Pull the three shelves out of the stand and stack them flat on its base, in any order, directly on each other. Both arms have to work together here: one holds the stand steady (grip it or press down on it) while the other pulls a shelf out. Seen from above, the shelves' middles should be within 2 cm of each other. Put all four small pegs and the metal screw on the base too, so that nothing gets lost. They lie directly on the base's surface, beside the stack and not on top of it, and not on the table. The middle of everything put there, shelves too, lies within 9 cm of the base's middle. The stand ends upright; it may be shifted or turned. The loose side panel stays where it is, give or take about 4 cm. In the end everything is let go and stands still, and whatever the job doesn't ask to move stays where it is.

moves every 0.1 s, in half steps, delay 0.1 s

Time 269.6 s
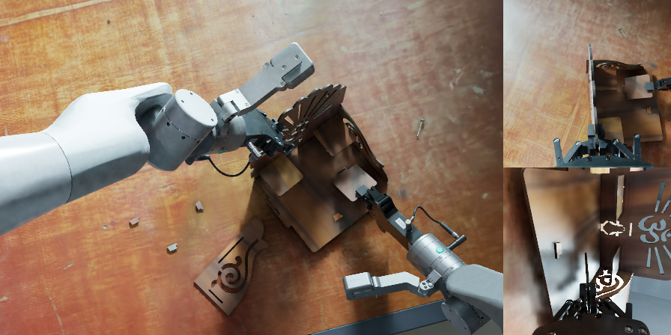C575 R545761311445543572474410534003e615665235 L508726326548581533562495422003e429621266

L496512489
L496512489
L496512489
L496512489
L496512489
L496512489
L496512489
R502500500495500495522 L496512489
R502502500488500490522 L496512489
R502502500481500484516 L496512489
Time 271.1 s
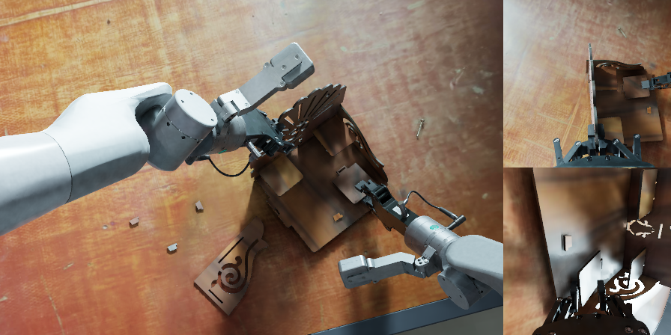C575 R547763310455568558458427554024e621659239 L508726326548581533562495422003e429621266

R506492501513500509500 L496512489
R494494521523500519500 L496512489
R486500530524500521500 L496512489
R485498538526502521500 L496512489
R482498541528502522500 L496512489
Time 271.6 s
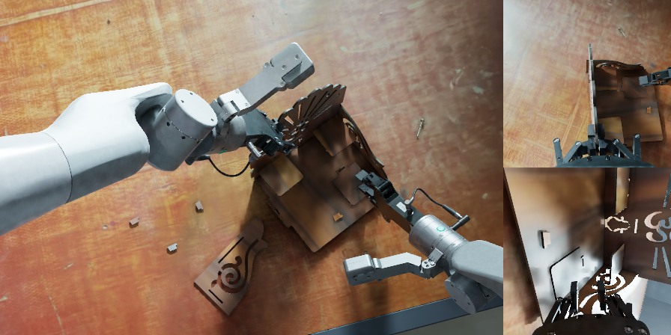C575 R545759315447552567468415541024e618661239 L508726326548581533562495422003e429621266

R479496545528500522500 L496512489
R478502543519500516500 L496512489
R480504539513502509500 L496512489
R482502529509502506500 L496512489
R484504521 L496512489
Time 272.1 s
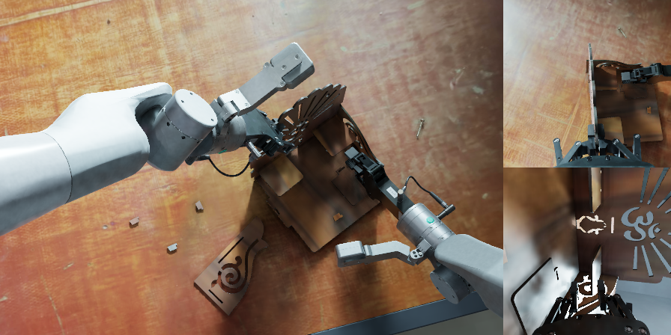C575 R540758325441530575482405524024e605670241 L508726326548581533562495422003e429621266

R486506518 L496512489
R487504514 L496512489
R488504510 L496512489
R488504508 L496512489
R490504508 L496512489
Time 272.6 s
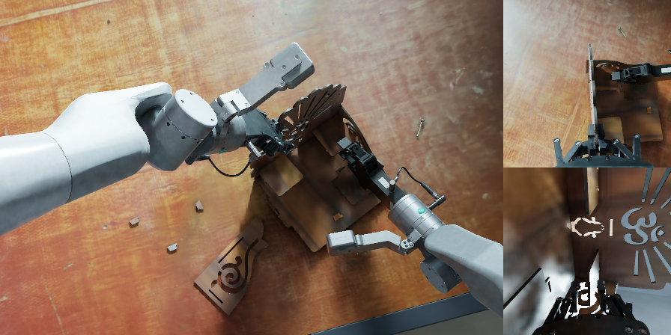C575 R537759330442529576483404523024e600671244 L508726326548581533562495422003e429621266

R490504508 L496512489
R491502506 L496512489
R493502503 L496512489
R496502499 L496512489
R496504497 L496512489
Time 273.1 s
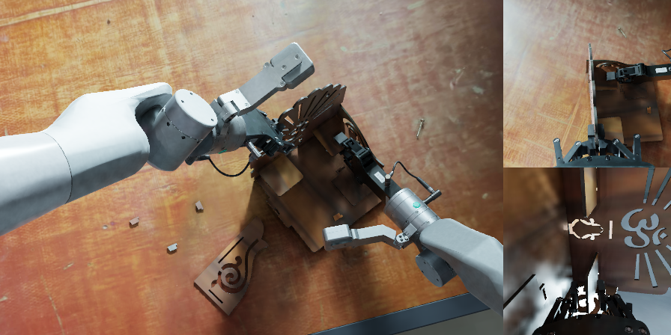C575 R536759332442529576483404523024e598672245 L508726326548581533562495422003e429621266

R496502497 L496512489
R498502498 L496512489
L496512489
L496512489
L496512489
L496512489
L496512489
R498502498500498500495 L496512489
R498500498500500500495 L496512489
R498500500500500500492 L496512489
R498500500500500500492 L496512489
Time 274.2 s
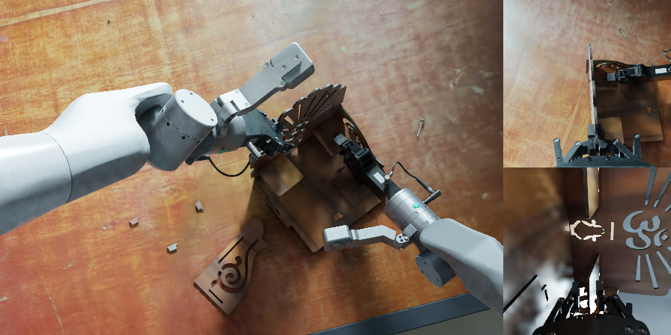C575 R535759331441529575482404523018e598672245 L508726326548581533562495422003e429621266

R500502498500500500492 L496512489
R500502498500500500494 L496512489
R500502498500500500495 L496512489
R498502498498500500495 L496512489
R501502496498500500495 L496512489
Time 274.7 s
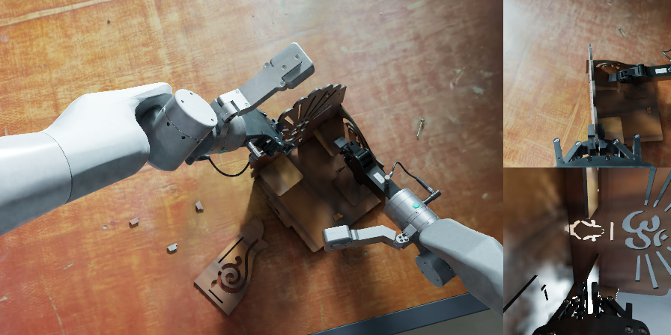C575 R536759331441529576482404523007e598672245 L508726326548581533562495422003e429621266

R501502494500500500495 L496512489
R506504489500500500495 L496512489
R512506482498500498495 L496512489
R517504475498500498506 L496512489
R520504469 L496512489
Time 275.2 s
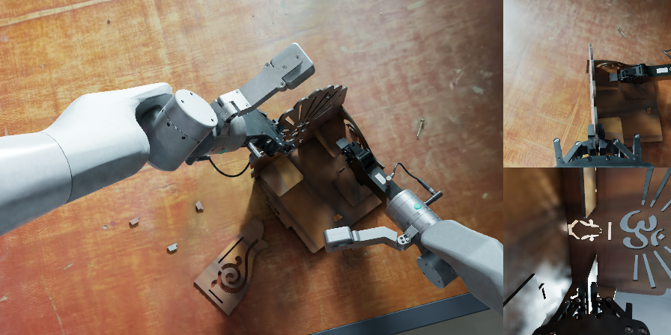C575 R536758331441528576482404522006e600671244 L508726326548581533562495422003e429621266

R525504456494500497500 L494512491
R528504448493500495500 L494512491
R521500463494500497506 L494512491
R514504468493500497500 L494512491
R512504468493500495500 L494512491
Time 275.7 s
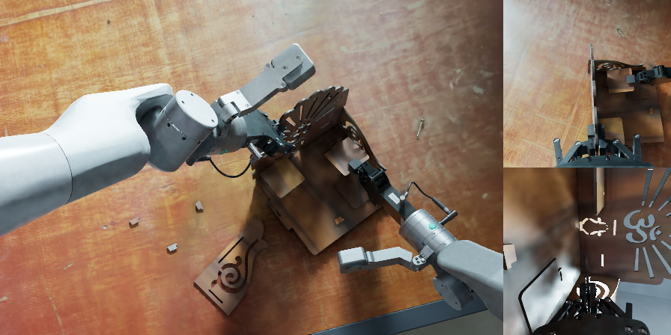C575 R541759322442533574480406526003e608668240 L508726326549581533562495422004e429622266

R513506466493500495500 L494512491
R510506471493500495500 L494512491
R506504477494502497500 L494512491
R508504481496502497500 L494512491
R508504481 L494512491
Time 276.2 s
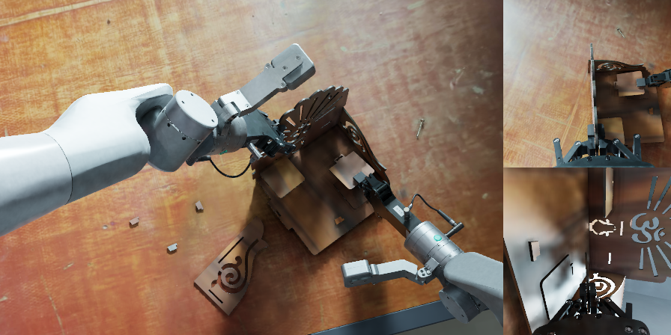C575 R544759316443539573476408531003e613666237 L508726326549581533562495422004e429622266

R507504483496500497500 L494512491
R506504481494500497500 L494512491
R505504485 L494512491
R504502491 L494512491
R503502494 L494512491
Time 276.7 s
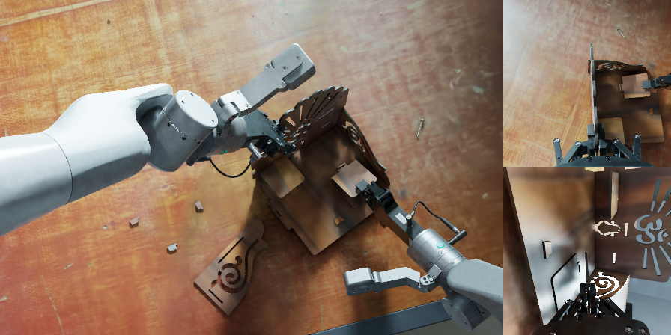C575 R545760313444542572474409533003e615665236 L508726326549581533562495422004e429622266

R503502496 L494512491
R503502496 L494512491
R503502496 L494512491
R503502496 L494512491
R503502496 L494512491
R503502496 L494512491
L494512491
L494512491
L494512491
L494512491
R500502498493500495522 L494512491
R501504496488500490522 L492514490
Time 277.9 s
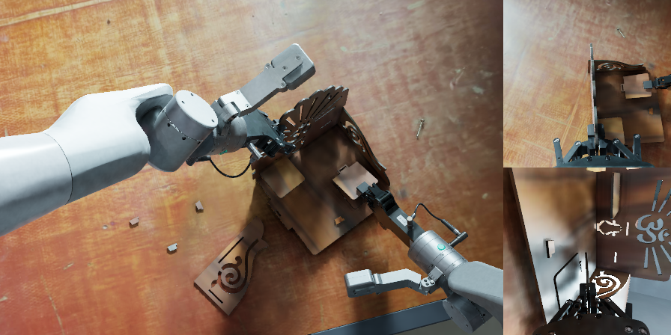C575 R545760312445543571474410534005e616664236 L508726326549581533562495422004e429622266

R503502494479500484516 L492514490
R503504493473502481500 L492514488
R503496494475502481500 L492514488
R502496492475500481500 L492516488
R503490486488500490500 L492516488
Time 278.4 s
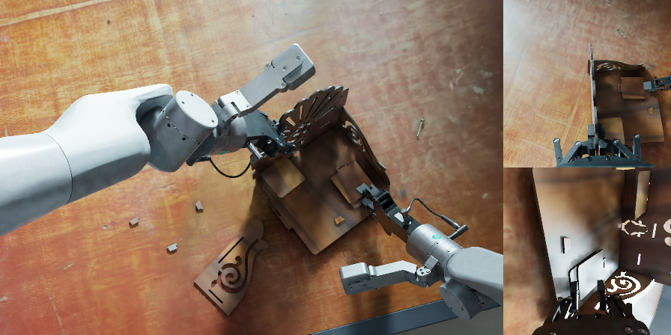C575 R547763308456568558459427555024e621659237 L508726326549581533562495422004e429622266

R501484482 L492516488
R472492478512500510500 L492516488
R440492484523498519500 L492516488
R423498485525500519500 L492516488
R426498492523500519500 L492514488
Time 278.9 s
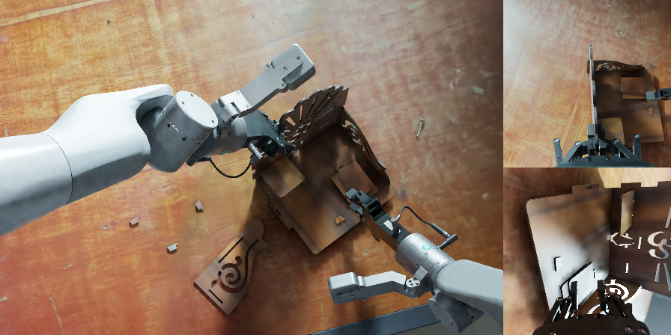C575 R540759306451557566465418546024e619661236 L509726326549581533562495422003e429622266

R446500494516500513500 L492514488
R448500496516500513500 L492516488
R440498497521500516500 L492516488
R444500493516500513500 L492516488
R456504506511500508500 L492516488
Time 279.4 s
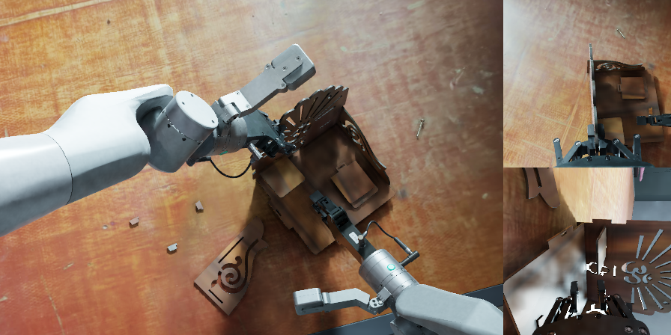C575 R524758305444537574478407530024e607670232 L509726326549581533562495422003e429622266

R462502517511500508500 L492516488
R462500519509500508500 L492516488
R477502512 L492514488
R485500515 L492514488
R486502518 L492516488
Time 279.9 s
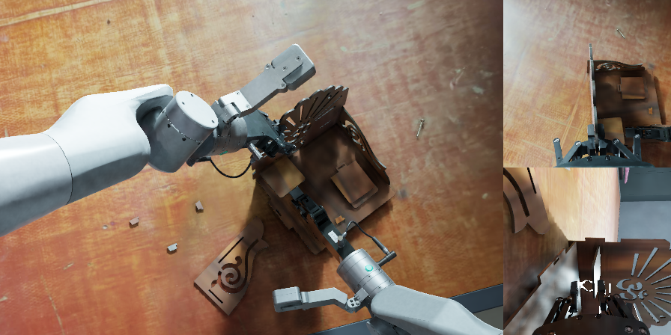C575 R517759307443529577483404524024e598675233 L509726326549581533562495422003e429622266

R484500517 L492516488
R487500516 L492516488
R489500514 L492516488
R489500514 L492516490
R489502514 L492514490
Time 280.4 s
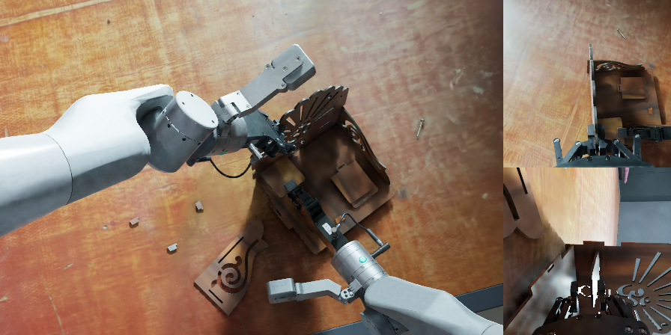C575 R515759310443529577483404524024e595675235 L509726326549581533562495422003e429622266

R490502512 L492516488
R492500509 L492516488
R495498505 L492516488
L492516488
L492514488
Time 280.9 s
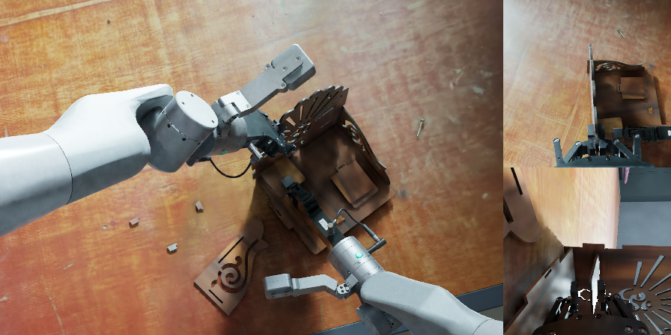C575 R514759312443529577483404524024e594676236 L509726326549581533562495422003e429622266

L492514488
L492516488
L490516490
L490516490
L492516488
R500500500500500500495 L492514488
R500500500500500500495 L492514488
R500500500500500500492 L492516488
R500500500500500500492 L490516490
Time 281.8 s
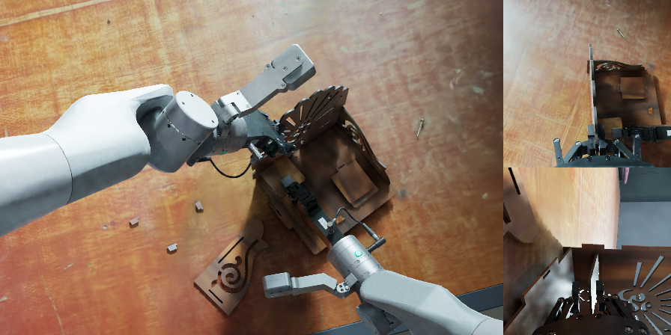C575 R513759312443529577483404523019e594676236 L509726326549581533562495422003e429622266

R500500500500500500492 L490516488
R500500500500500500494 L492516488
R500500500500500500495 L492516488
R500502498500500500495 L492514488
R500502498500500500495 L490514490
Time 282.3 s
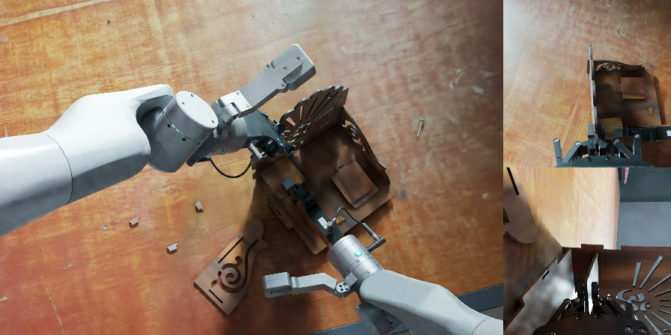C575 R513759312443529577483404523007e594676236 L509726326549581533562495422003e429622266

R500502498500500498495 L490516490
R502504498498500498495 L492516488
R502504498498500500495 L492516488
R503504496498500500495 L490516488
R503504496500500500506 L490516488
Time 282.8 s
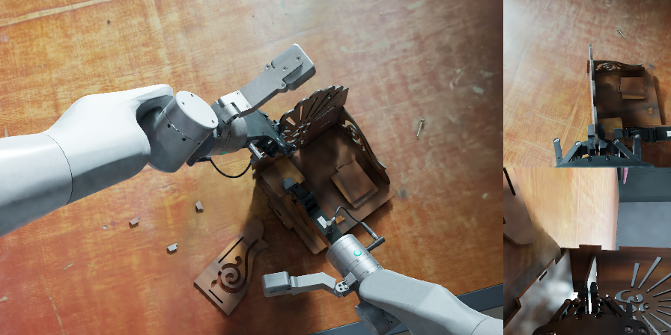C575 R513758313443529577483404523006e594676236 L509726326549581533562495422003e429622266

R503506496 L492514488
R503506496 L492514488
R502506498 L490516488
R502506498 L490516488
R503506496 L492514488
R505506495 L492514488
R505506493 L490516488
R509506487 L490516488
R514506482 L492516488
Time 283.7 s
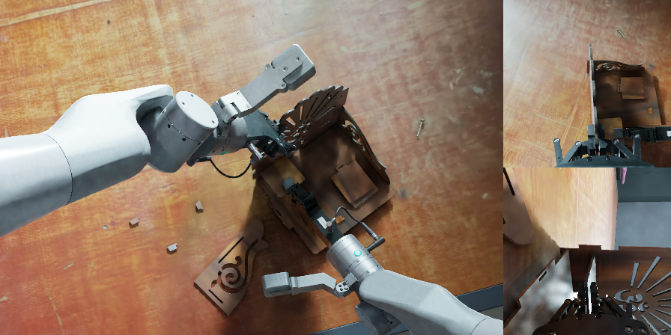C575 R513758312442528577483404522006e594676236 L509726326549581533562495422003e429622266

R519504475 L492514488
R522502470 L490514490
R538502473497500495500 L490516488
R549498479495500495506 L492516488
R564500494495500495500 L492514490
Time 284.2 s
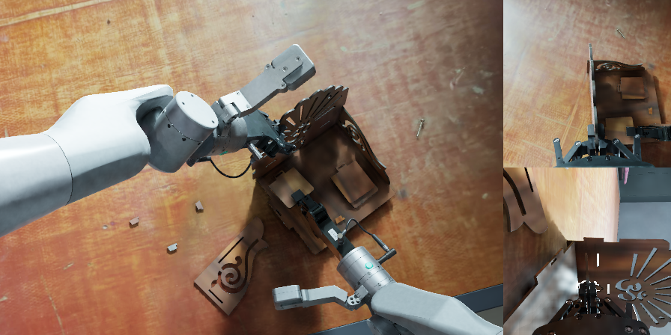C575 R518758307443530576482405524003e599674233 L509726326549581533562495422003e429622266

R568504505493500495500 L490516488
R573506512493500495500 L490516488
R567504511493500495500 L492516488
R546504505495500495500 L492516488
R534500504496500497500 L490514490
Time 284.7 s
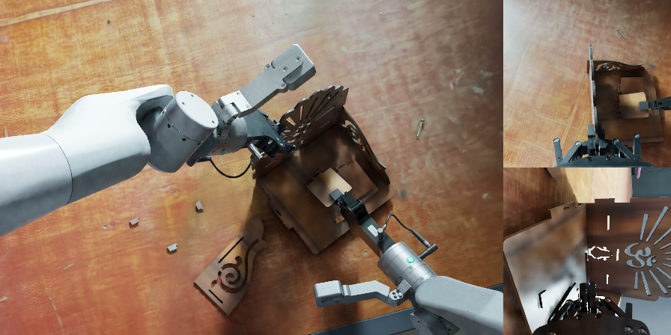C575 R534759309444537574478407530003e610668234 L509726326549581533562495422003e429622266

R532502502496500497500 L490514488
R538502505 L492516488
R530502504496500497500 L492516490
R524502503 L490516490
R520500502 L490516488
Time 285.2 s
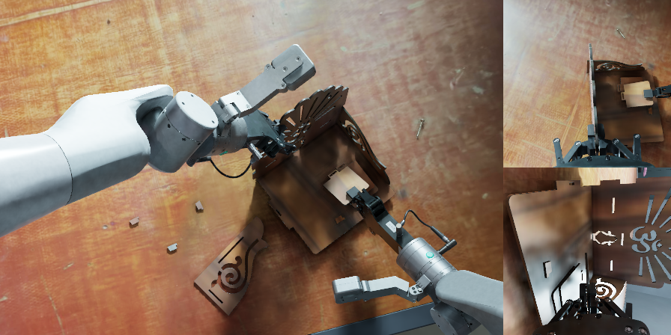C575 R541759310444540573476408532003e614665234 L509726326549581533562495422003e429622266

R518502501498502498500 L492516488
R520502502 L492516490
R518502501 L490514490
R516502501498500498500 L490514488
R512502500 L492516488
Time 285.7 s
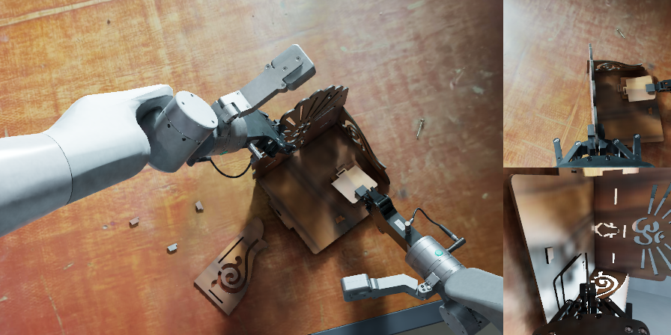C575 R544759310445541573475409533003e616664234 L509726326549581533562495422003e429622266

R506500501 L492516490
L490516490
L490516488
L492514488
L492514490
L490516490
L490516488
R502502498494500497522 L492512490496500501519
R502502498491500494522 L493510493496500501519
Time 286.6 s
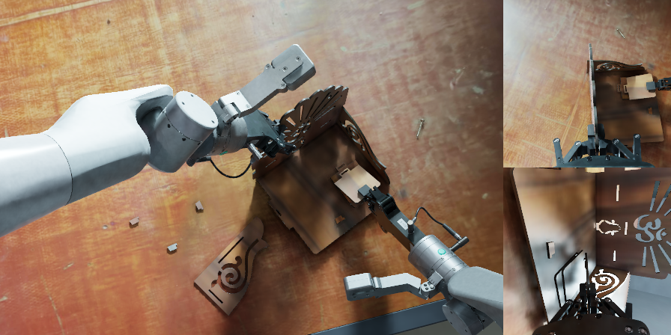C575 R545760310446543572474410534005e617663235 L508726326549581533562495422005e428621266

R504502501484500487516 L495494495498500502515
R504504501477498481500 L500472500
R502496502475498481500 L489458494
R504496501475498481500 L479456484
R509492496482500486500 L465482471497504504500
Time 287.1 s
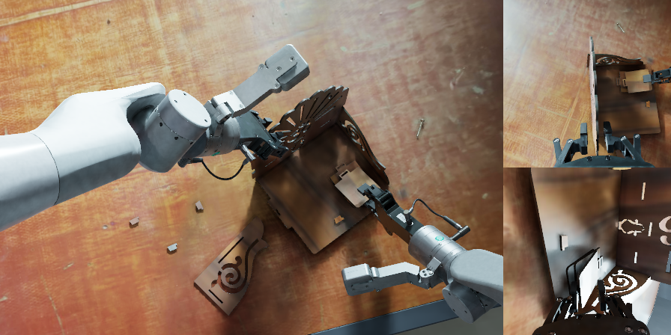C575 R547762309453564561462423551023e621658237 L505723324547582532562495422021e426619265

R516490493487504491500 L455510457494508509500
R518494493490510500500 L456532453494508511500e473508481
R516494499495514505500 L461540458494506509500e477520479
R518496499495514505500 L466544455493506507500
R513498498495510503500 L479528470495506505500
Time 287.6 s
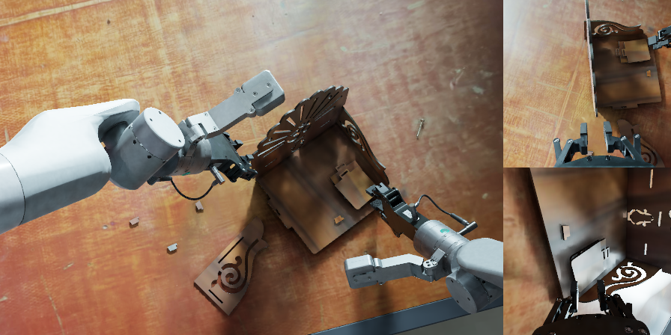C575 R551760308459571557464430562023e625655238 L493728315541587527558497419021e420618260

R511498504495512503500 L477530469495504505500
R513500507493518507500 L470538464495506507500
R516500511492522509500 L462548454494508511500e485528481
R509500506495514505500 L477530471497504506500e485526483
R507498505495514505500 L479530470495502503500
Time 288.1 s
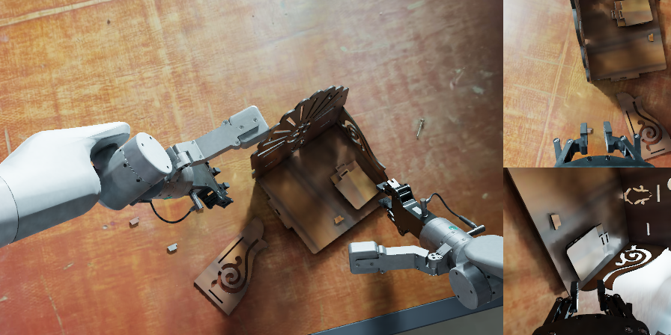C575 R555760309464573558477432570023e625655237 L485738306535591521554499416021e418621258

R511498508493518507500 L474538466495506507500
R514498511492520509500 L463548458492506511500
R509500506495514505500 L477530471495504505500e491524484
R509500506495514505500 L479530470495506505500e488528479
R511500508493520507500 L470540464495504507500
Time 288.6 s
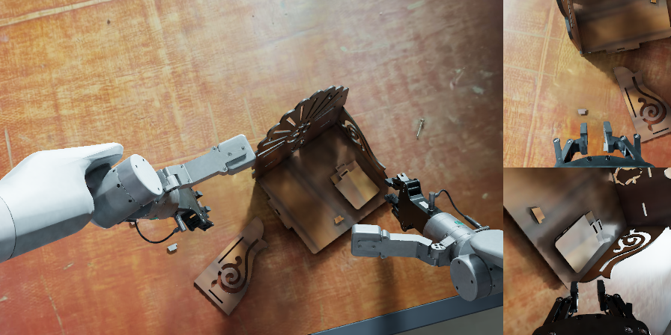C575 R558760311468574559491436576023e625655235 L477747299529594516550500413021e416626256

R514500511492522509500 L463548458494506509500
R507500505495514505500 L475532471495504507500
R511500508495514505500 L477530471495504505500e495522485
R513498509492520509500 L472538466495506507500e494530480
R516498511490522508500 L467544459494504509500
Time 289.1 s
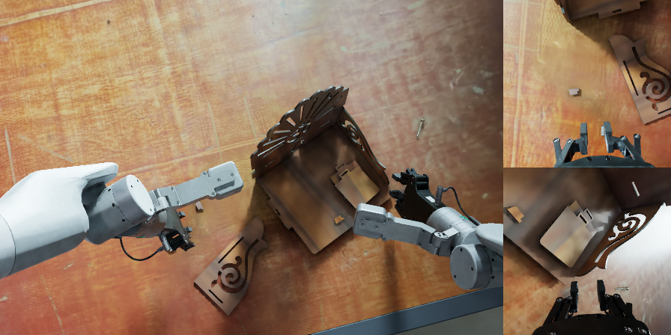C575 R561759313473576559508441580023e624656234 L469756292522597512545501411021e415630253

R518500512488526510500 L476534467495504507500
R521498516488532512500 L479528472495504505500
R521498518488534512500e487516481 L491516484
R519500518488534512500e485518483 L503504493e494514487
R517502519487534514500 L508498500e492512486
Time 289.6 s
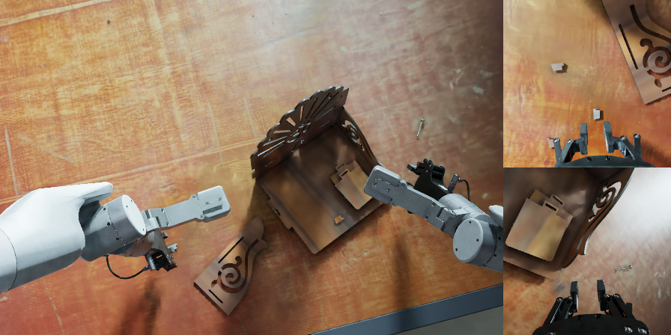C575 R566759317481580557535452580024e622658231 L462763286516598508543501410021e415634251

R517504526487534514500 L507500497
R516504532488534512500 L507498497
R511502537488534512500 L504498499
R511502539488534512500 L504498499
R511502539487534514500 L504498499
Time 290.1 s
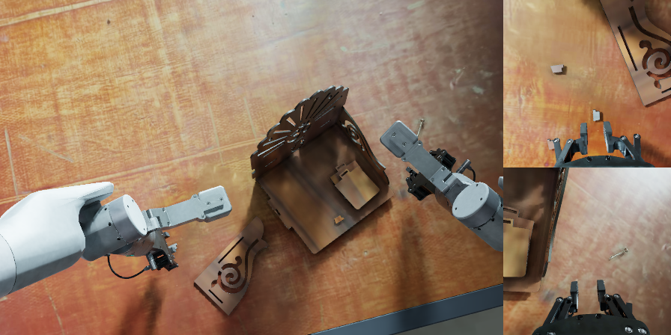C575 R570760323488585551563467570024e617664231 L463763285516598508543500410021e414636249

R511502541487534514500 L504498499
R511502541488534512500 L504498499
R509502540490534512500 L504498499
R509502538490534512500 L504498499
R511504537488534512500
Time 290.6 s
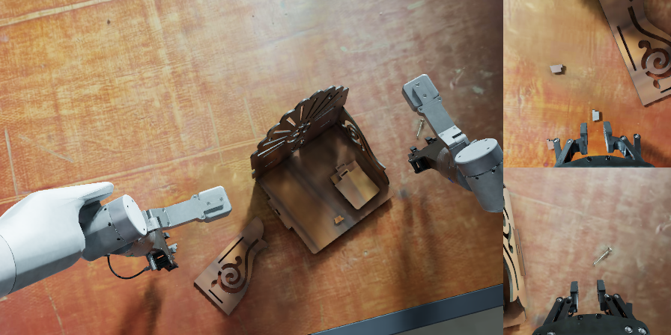C575 R573762332492590543585483550024e608669236 L463763285517598508543500410021e414636249

R508502534490530512500
R505500527492522509500
R506500522495516505500
R504500519495514505500
R503502515495514505500
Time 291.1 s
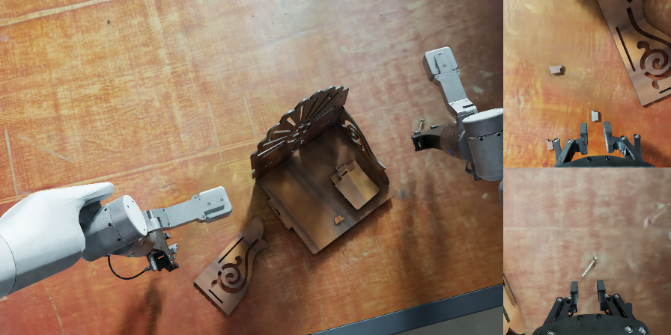C575 R575763338493593537594494532024e600672241 L463763285517598508543500410021e414636249

R503500515495514505500
R502500511495510503500 Le497506493
R502500513497510504500 Le497506493
R502502513497512506500 L498502498
R500500508497508504500 L499502496
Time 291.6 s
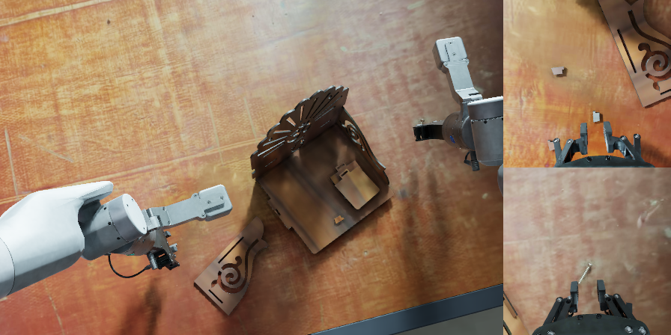C575 R576763341493594534598500521024e597673244 L464763286518598508543500410021e414636249

R499498506 L498502498
hold
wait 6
L502508500
L504514501500498500500
L508522502
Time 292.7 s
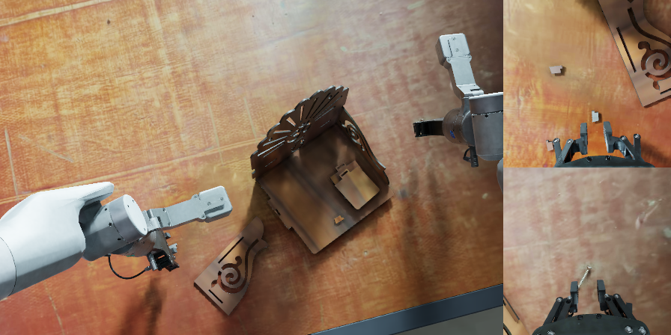C575 R576763342493594534598500520024e596673245 L463764285517598508543500410021e414637249

L508522502500496500500
L508518500
L506514501
L504514501
L504510501
